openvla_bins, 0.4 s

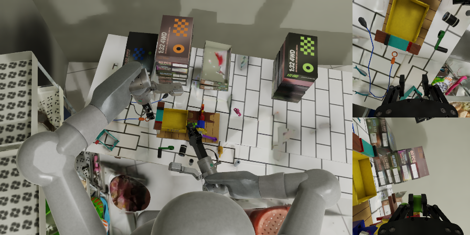R 54 39 1144, -37 -89 28, 22 -37 -90, 13. L -97 -21 1116, 11 35 93, 26 89 -37, 30. Camera 1236, 2 -38 -93

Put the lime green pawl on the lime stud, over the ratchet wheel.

134 128 127 133 78 150 0 128 128 128 128 128 128 111
